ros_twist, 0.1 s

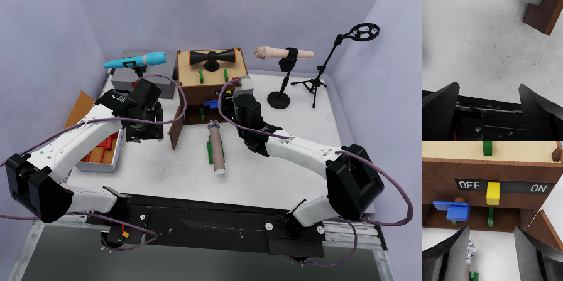R 375 -65 217, 95 22 -23, 23 -97 -1, 47. L 230 214 175, 42 6 -90, 14 -99 1, 63. Camera -188 -13 849, 53 2 -85, 7 -100 2

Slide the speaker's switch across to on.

right_twist: {linear: {x: -0.002, y: -0.003, z: -0.004}, angular: {x: 0.00, y: 0.00, z: 0.00}}
right_gripper: {position: 0.048}
left_twist: {linear: {x: 0.000, y: 0.000, z: 0.000}, angular: {x: 0.00, y: 0.00, z: 0.00}}
left_gripper: {position: 0.064}
